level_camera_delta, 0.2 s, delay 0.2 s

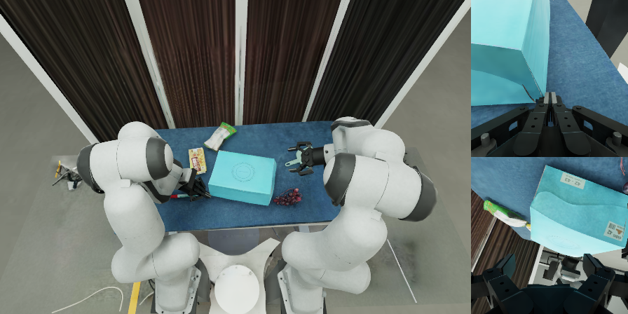R 237 966 590, -85 50 16, -3 27 -96, 85. L -138 1127 493, 70 70 -14, -18 -2 -98, 1. Camera 1164, 0 85 53, 100 0 0

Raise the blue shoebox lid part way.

R500500500500500500501 L503433498496501473499
